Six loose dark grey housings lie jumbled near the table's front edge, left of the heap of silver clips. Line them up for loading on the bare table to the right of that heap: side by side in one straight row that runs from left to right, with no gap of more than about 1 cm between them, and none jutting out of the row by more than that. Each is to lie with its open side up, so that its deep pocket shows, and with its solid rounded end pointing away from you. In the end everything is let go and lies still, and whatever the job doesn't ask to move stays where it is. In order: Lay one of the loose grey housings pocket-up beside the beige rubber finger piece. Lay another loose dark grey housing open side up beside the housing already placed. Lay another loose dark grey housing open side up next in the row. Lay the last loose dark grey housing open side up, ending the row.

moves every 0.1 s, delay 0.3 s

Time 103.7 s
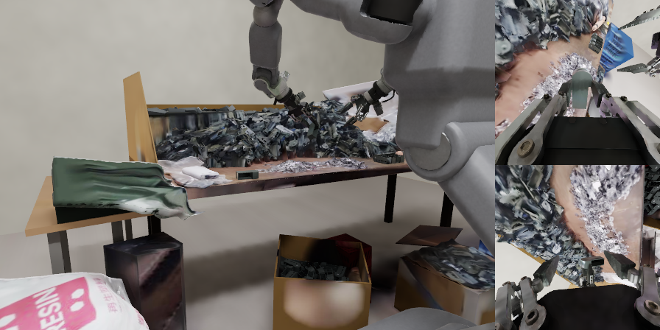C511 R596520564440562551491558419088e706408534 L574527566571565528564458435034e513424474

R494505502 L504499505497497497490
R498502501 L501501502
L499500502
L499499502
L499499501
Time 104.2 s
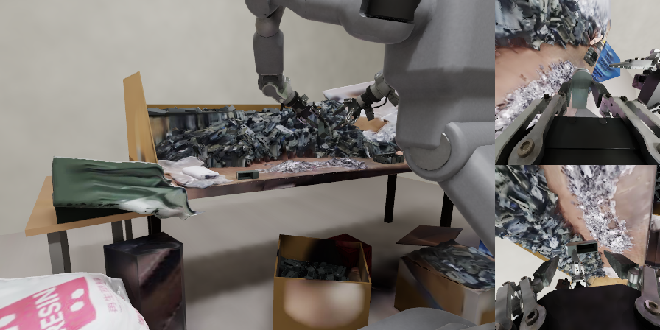C511 R588522563437558552488558420088e697414540 L582527570576558530564443449034e514429477

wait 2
R496504502
R493507505501500501500
R490510507502500502500
R489513508
R488513508
R488510508
R490508507
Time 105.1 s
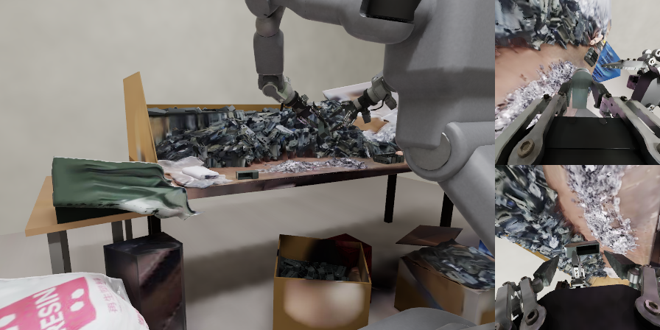C511 R585525565436556552487559420088e694416542 L582527571576558530564443449034e514429477

R492507506
R495505503
R497504501
R498502500500500500460
R499501500500500500460
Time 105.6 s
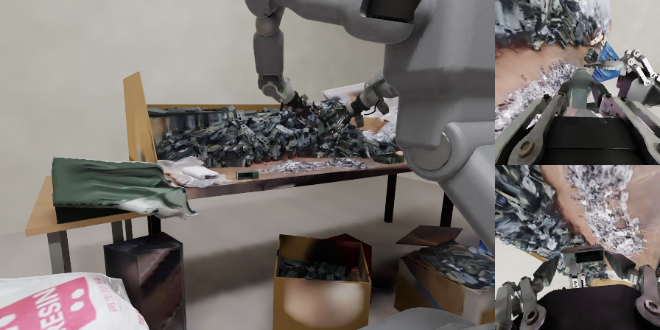C511 R580529569436556553487559421088e688419545 L582527571576558530564443449034e514429477

R500501499500500500460
R500501500500500500460
R500501500500500500460
R500501500500500500460
hold
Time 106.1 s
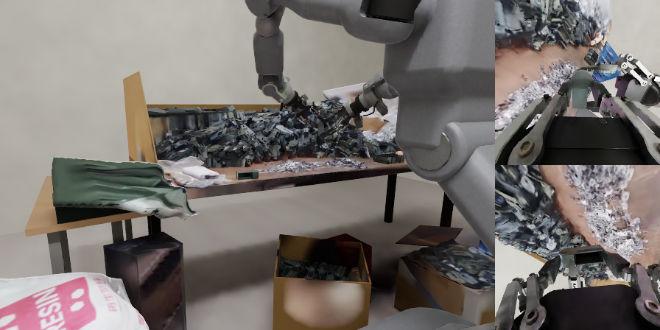C511 R580530569436556553487559421079e687420546 L582527571575558530564443449034e514429477

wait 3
L500500500500500499516
L500500500500500499516
L500499500500500500514
L499501501501500501505
hold
hold
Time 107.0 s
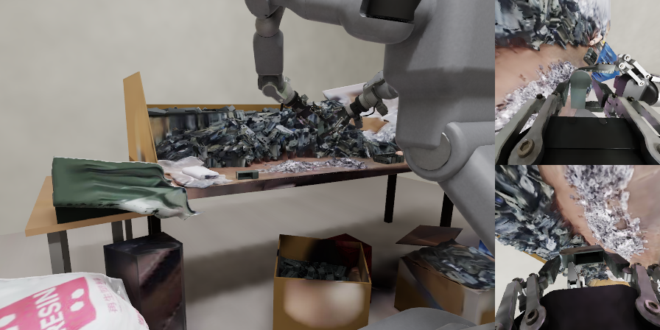C511 R580530569436556553486559421079e687420546 L582526571576558529564442449048e514429477

hold
R505502501 L493497497
R509506503 L486493494
R523511507498499496490 L469491484501503507500
R534516509495498491490 L456493474502506513500
R542512514494497485490 L449495469504508517500
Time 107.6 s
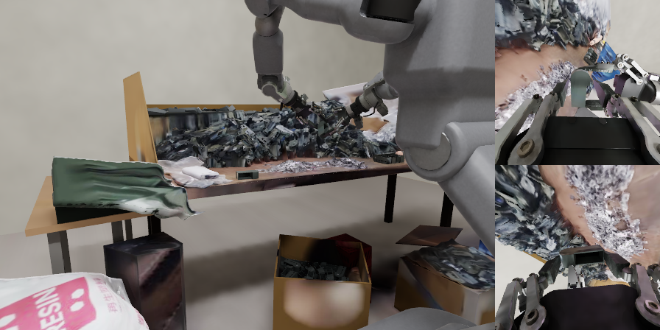C511 R581530570436556553487560421079e688419545 L581525570576558530564443448049e513428476

R543509515493496482490 L447502464504510519500
R542505518493496482490 L448507461503511519500e493480471
R542505518493496482490 L448508462502511519500e493483471
R543505517493495482490 L449510462502512519500
R543506516492494482490 L451511462501513519500
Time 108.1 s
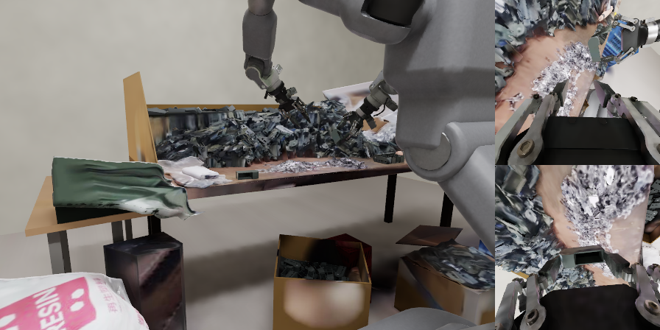C511 R599539572448576540506550413079e695412540 L557525556561575524568465436049e511417465

R543508517491494482490 L450514460500513518500
R543509517491494482490 L450515460499513517500e498490481
R542511516490494483490 L450518459498513517500e497493483
R542513515490493483490 L453519461498514517500
R542519514490494484490 L454524462497514517500
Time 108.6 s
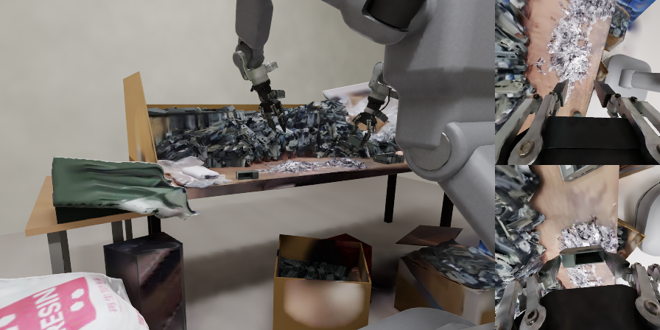C511 R621545576474594520530527409079e691402535 L530531537536592514558490419049e509409454

R540523513490494485490 L455527462496514516500
R531528510494497491490 L465531469495512514500
R521530509 L475533477495510512500
R513524502 L489527486496506506500e496512510
R508516500 L497521492498502501500e493513504
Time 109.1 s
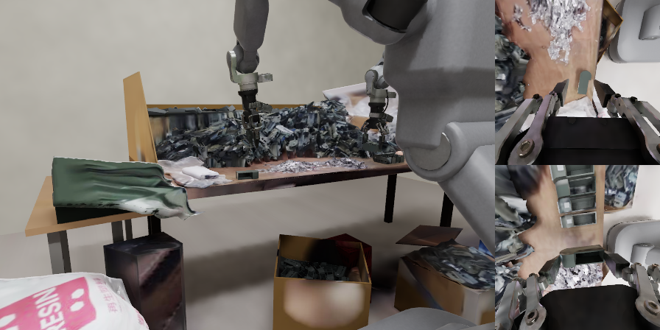C511 R641553582499600501544501410079e679405539 L505542518509600505537501407049e509406450

R502508500 L499510499
R501503500 L498503501
L498500502
hold
hold
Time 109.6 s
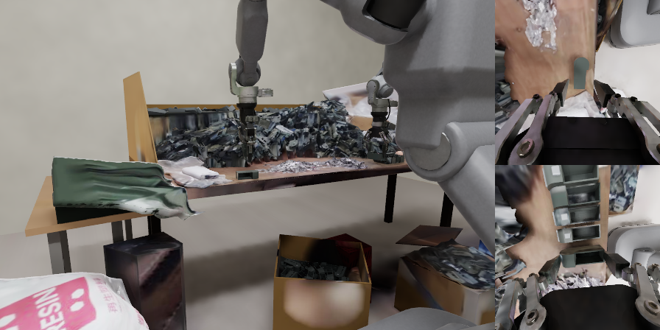C511 R646561583501600500544499410079e678411542 L501552513501600500530500405049e509410454

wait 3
R501501502 L500505500
R503503503 L501511500
R505505502 L501517499
R507506502 L501521500
R505507502 L501521500
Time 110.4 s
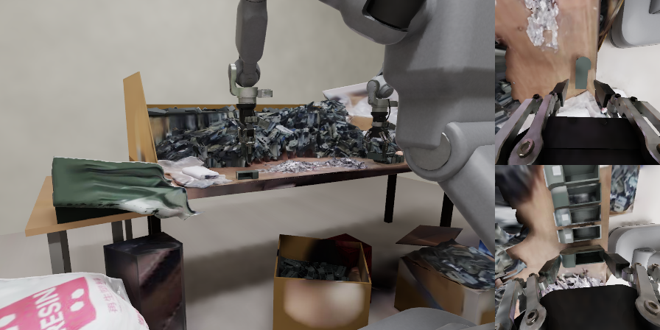C511 R646561584500600500544500410079e678411542 L501553514501600501530501405049e508411455

R504507501 L500519499
R502506500 L499515499
R501505499 L499512499
R501503500 L500508500
R501502499 L500505501
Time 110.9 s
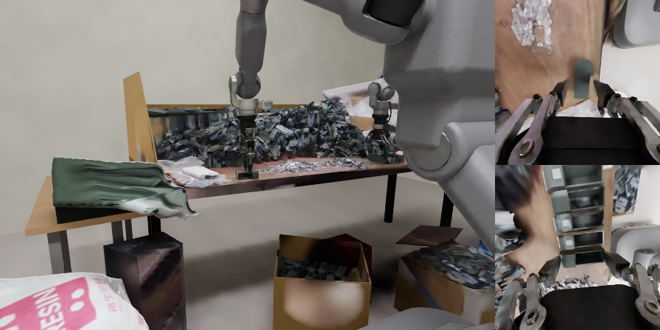C511 R648564585500600500544500410079e679413543 L501563514501600501530500405049e507416459

R500501500500501500514 L500502501500501501460
R500501499500501500510 L500501500500501501460
R500501499500500500508 L500500499499500501461
L501500499499500500472
L501500499499500500472
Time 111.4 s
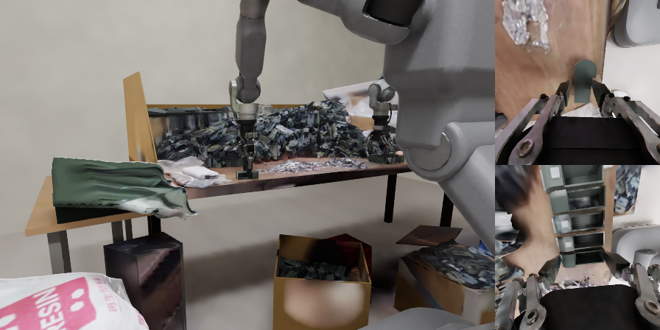C511 R648565585500600500544500410082e678414544 L501566514501600501529501404034e507418460

L501500499500500500472
Le498502497
R500494499 L501492499
R500488499 L501483498
R495471499501500503500 L508465505502493497490
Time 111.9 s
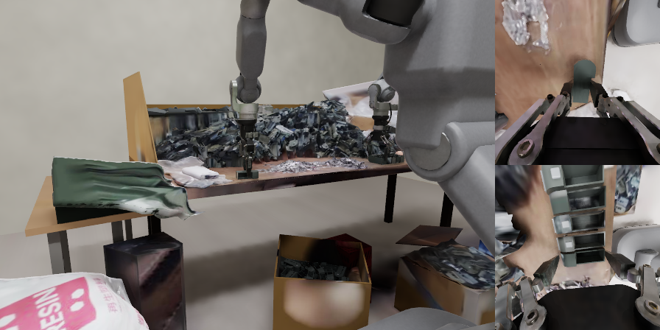C511 R648565585500600500544500410088e679413544 L501566515500600501529501404029e507418460

R491460497501500506500 L516453509504487493490
R481454494501500511500 L530453521507481489490
R474455491502499514500 L541460528509476486490
R467459488502499515500 L548469531507476483490e487508475
R462462486502499516500 L551475532506476482490e486514481
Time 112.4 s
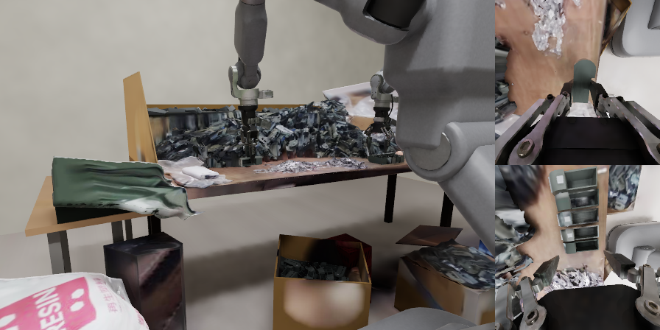C511 R645554584494600500544503410088e684407539 L506552517507600505542502409029e506413452

R458465485502499516500 L553481534505476481490
R458467484502499515500 L554484532503477481490
R456470483502498515500 L554487532502478480490
R455472483502498516500 L555489532501479479490
R454475482502499516500 L554492531499480478490
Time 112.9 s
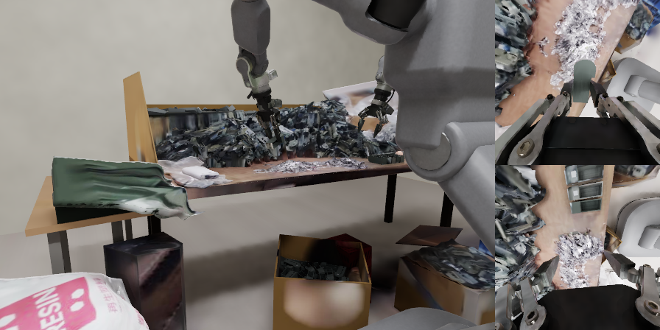C511 R628536577468595504543518411088e698399531 L530538534531592526578491438029e501416443

R453477482502499515500 L555492531499481477490e499517519
R452480481501498515500 L555493533498482476490e501518523
R452483482501498515500 L554495531496483476490
R459494485501499512500 L546498528496486479490
R464501487501499510500 L540498524497489482490
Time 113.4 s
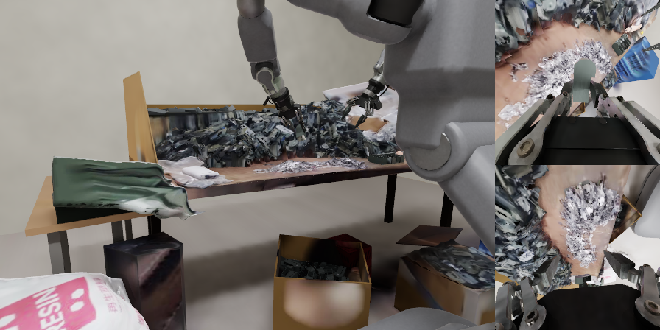C511 R604523570444582507538533414088e704400529 L558531552551574543586457472029e499425448

R476507491500499506500 L526499517498493487490
R486509494 L517500510499496492490
R494505498 L507499505499498496490
R497501500 L504500500
hold
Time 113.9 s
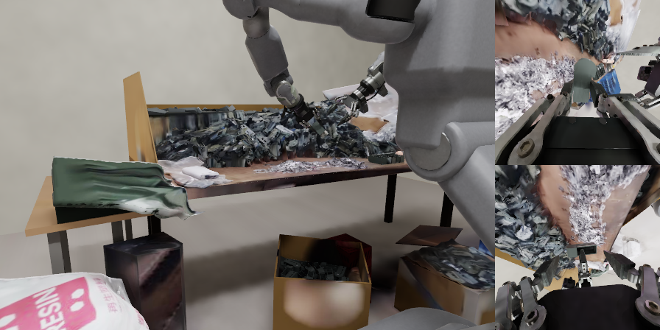C511 R587521565430571507533541415088e702405533 L578530564563558551571430492029e500435458

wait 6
R496503501500501500500
R492507502501502500500
R489511501502502501500
R487512499501502501500
R488513498
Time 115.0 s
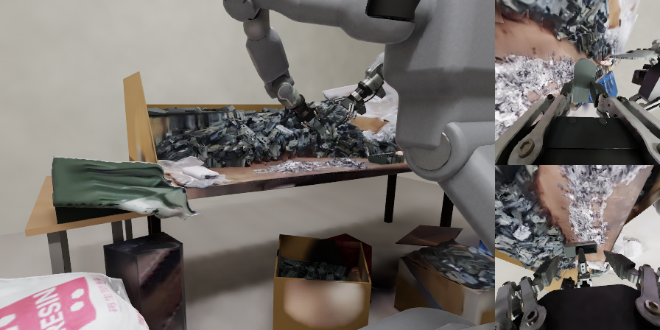C511 R584523565430571508532542415088e700406535 L579530565564557551570429493029e500436459

R488512500
R491510501
R492509500
R494506500
R496503500
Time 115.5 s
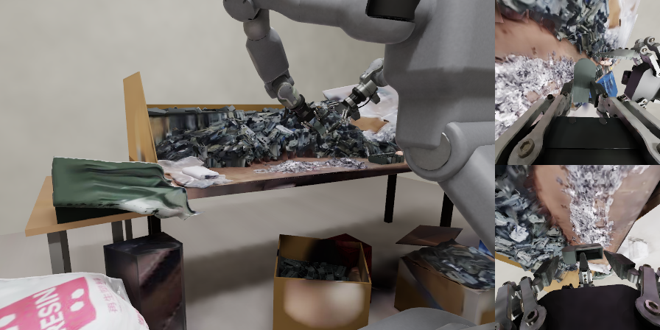C511 R578529566429570511529543415088e693409539 L579530565564557551570429493029e500436459

R498501500500500500460
R499500500500500500460
R500500500500500500460
R500500500500500500460
R500500500500500500460
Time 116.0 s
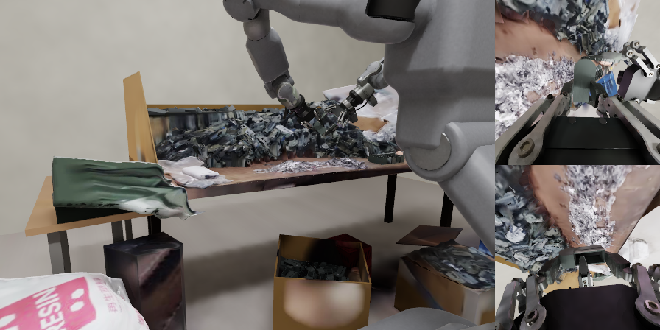C511 R576530566429570511529543415080e691411541 L579530565564557552570429493029e500436459

R500500500500500500460
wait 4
L500500500500500500516
L500500500500500500516
L500500500500500500514
L500500500500500500506
hold
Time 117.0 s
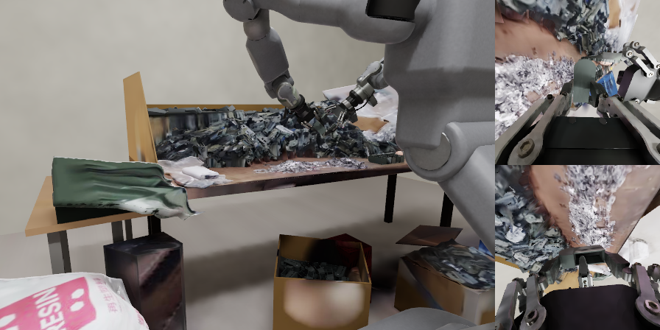C511 R576530566429570511529543415079e691411541 L579530565564557552570429493034e500436459

hold
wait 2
R506504504 L497498498
R513509509 L494495496
R534517515499501491490 L486489491
R551522517497501482490 L480486486
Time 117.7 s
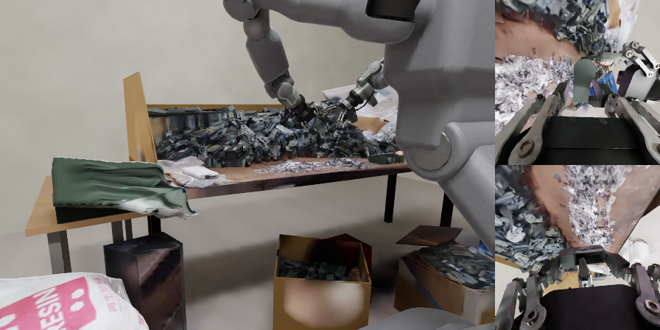C511 R577530566429570511530543415079e691410540 L579530565564557551570428493044e499435457

R560517520496501477490 L476485483
R564515520496501475490 L475485481
R566515519497501473490 L473486481
R566516517497501473490 L473486481
R565520515497501473490 L473487481
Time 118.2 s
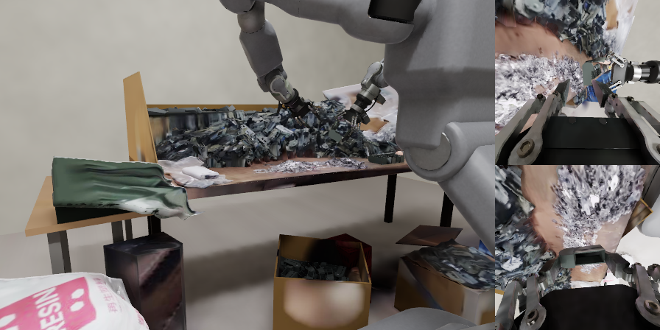C511 R602541573454589505540526412079e688407538 L570523558564557551570428493044e496433447

R565525515497501473490 L473488481
R552532510497501481490 L475490483
R539536508499501491490 L478492486
R525531504499500496490 L486495491e502489490
R513523501 L490497494e503487496
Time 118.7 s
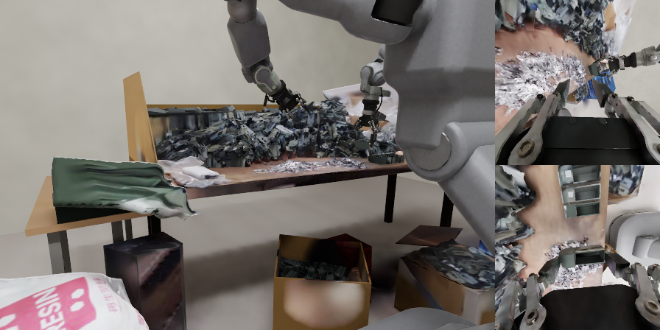C511 R631550578494600500545503411079e677404538 L558517549564557551570429493044e494431434

R504511501 L494499497
R502504500 L497500499
hold
hold
hold
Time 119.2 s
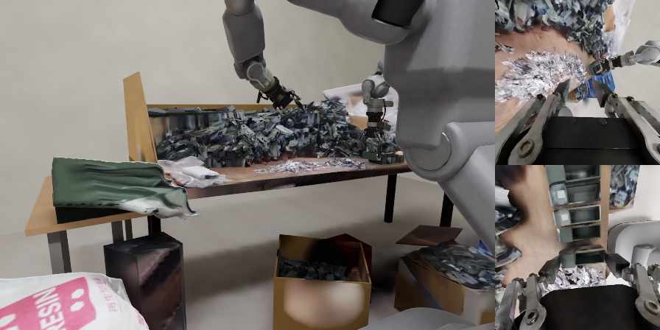C511 R639561580500600499545499410079e674410542 L553515546564557551570428493044e494428429

hold
R503501501
R504503502500501501490
R505505503
R506507503
R505507502
R504508501
R502506500
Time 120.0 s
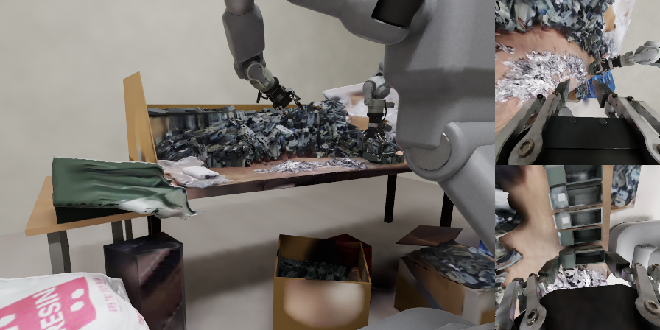C511 R640563581499600499544500410079e675412543 L553515546564557551570429493044e494428429

R501505500
R500503500
R500502500
R500501500501500501514
R500500500501500501510
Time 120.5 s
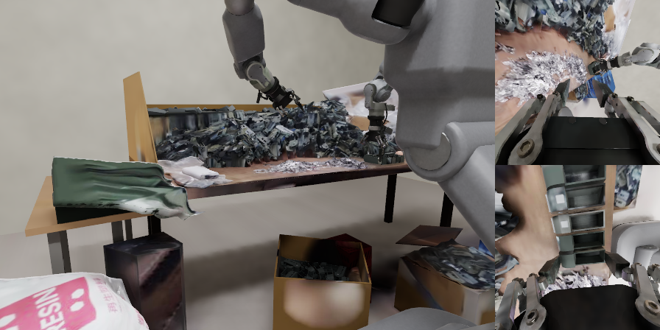C511 R641566581499600499544500410079e675413544 L553515546564557551570429493044e494428429

R501500498500500500509
hold
hold
hold
hold
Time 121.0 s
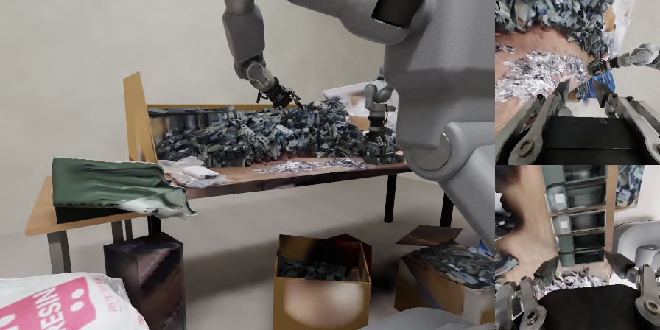C511 R641566581498600500544501410088e675413543 L553515546564557551570429493044e494428429

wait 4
R500491500
R500482500
R504460503
R508443506
R512440512
R516446513
R515465509
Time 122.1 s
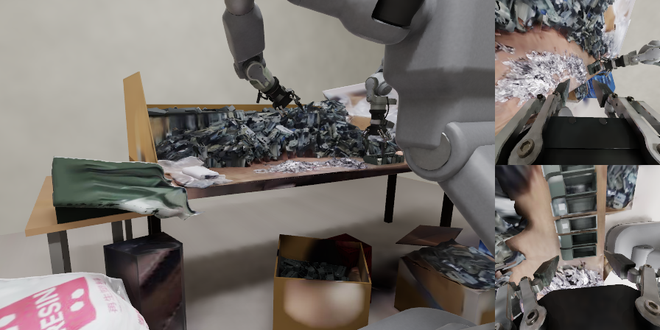C511 R643556581499600499544500410088e678407540 L553515546564557551570429493044e494428429

R509478507
R505491503
R501496502
hold
hold
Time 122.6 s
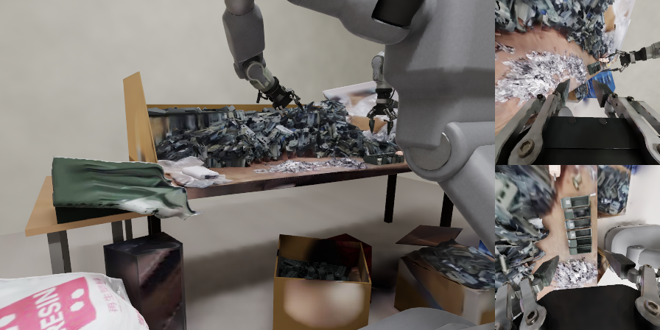C511 R649537585499600500544501410088e685396531 L553515546564557551570429493044e494428429

hold
hold
hold
hold
hold
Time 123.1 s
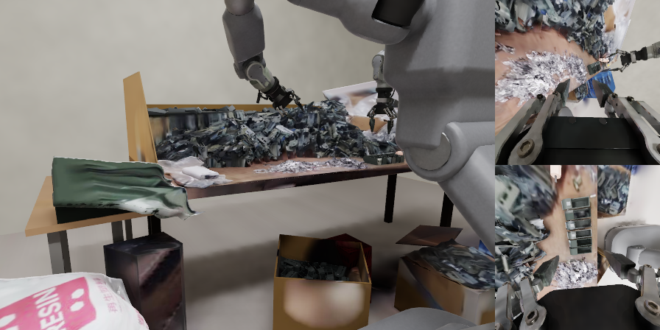C511 R649536585499600500544501410088e685396531 L553515546564557551570429493044e494428429

hold
hold
hold
hold
hold
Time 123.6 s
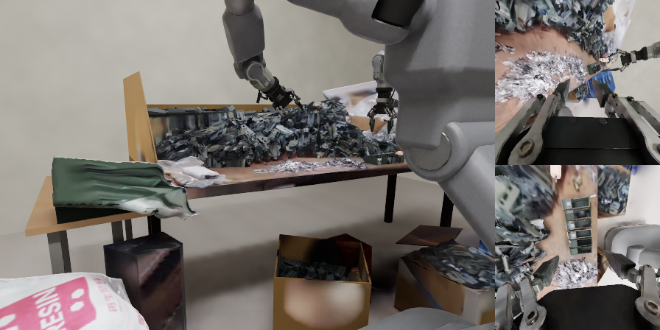C511 R649536586499600500544501410088e685396531 L553515546564557551570429493044e494428429

hold
hold
hold
hold
hold
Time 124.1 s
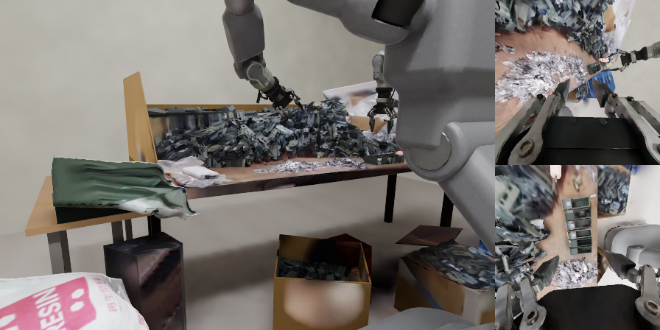C511 R649536586499600500544501410088e685396531 L553515546564557551570429493044e494428429

done
